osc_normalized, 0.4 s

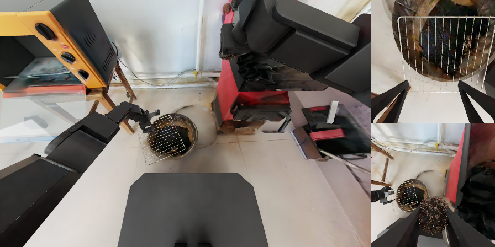R 637 -118 667, 51 10 -85, 15 -99 -2, 39. L 588 255 241, 9 -19 -98, -91 -41 -1, 90. Base. Camera 219 26 898, 50 0 -86, 0 -100 0

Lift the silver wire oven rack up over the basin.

[-0.116, 0.195, -0.063, 0.021, -0.091, 0.056, 0.32, 0.006, -0.002, -0.070, -0.001, 0.001, 0.001, -0.79, 0.000, 0.000, 0.000]
